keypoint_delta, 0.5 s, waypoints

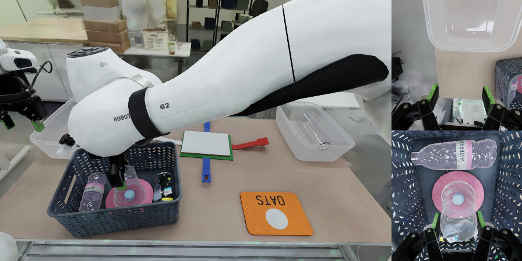R -182 452 351, 0 100 0, -17 0 99, 64. L -465 356 437, 0 100 -1, 100 0 -1, 73. Camera 555, 3 61 79, 100 -5 0

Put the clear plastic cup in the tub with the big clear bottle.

R515339505497499500504499501 L500500500504500500495500500
